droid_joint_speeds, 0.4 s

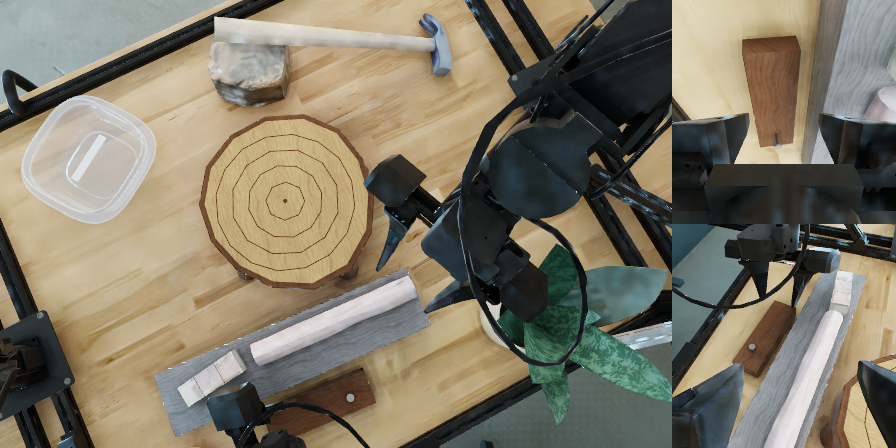R joints 19 79 67 -24 -2 -1, -141 -66 260, -30 75 -59, 93 37 0, 58. L joints -42 107 72 -40 -24 -38, -245 146 73, 9 -46 -88, 98 -9 15, 59. Camera -116 4 712, 13 -7 -99, -46 -89 0

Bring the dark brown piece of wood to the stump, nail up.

[0.00, 0.00, 0.00, 0.00, 0.00, 0.00, 0.27, -0.01, 0.01, -0.01, 0.02, 0.00, -0.01, 0.25]
